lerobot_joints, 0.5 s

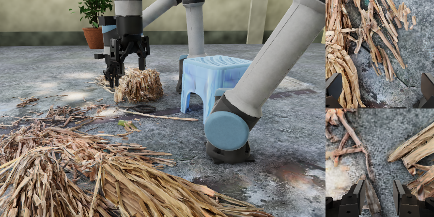R joints -168 -83 117 -124 -89 45, 435 -150 120, -1 1 -100, -54 -84 0, 32. L joints -205 -117 117 -89 -91 17, 323 381 299, -1 0 -100, -66 -75 1, 85. Camera 297 1131 455, -8 -93 -35, -100 9 0
{"right_j1.pos": -167.8, "right_j2.pos": -82.9, "right_j3.pos": 117.1, "right_j4.pos": -123.8, "right_j5.pos": -89.2, "right_j6.pos": 45.0, "right_grip.pos": 38, "left_j1.pos": -204.6, "left_j2.pos": -117.3, "left_j3.pos": 117.2, "left_j4.pos": -89.4, "left_j5.pos": -90.5, "left_j6.pos": 16.6, "left_grip.pos": 100}

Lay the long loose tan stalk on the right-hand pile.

{"right_j1.pos": -148.9, "right_j2.pos": -74.0, "right_j3.pos": 117.3, "right_j4.pos": -133.5, "right_j5.pos": -90.0, "right_j6.pos": 53.7, "right_grip.pos": 38, "left_j1.pos": -204.6, "left_j2.pos": -117.3, "left_j3.pos": 117.2, "left_j4.pos": -89.4, "left_j5.pos": -90.5, "left_j6.pos": 16.6, "left_grip.pos": 100}
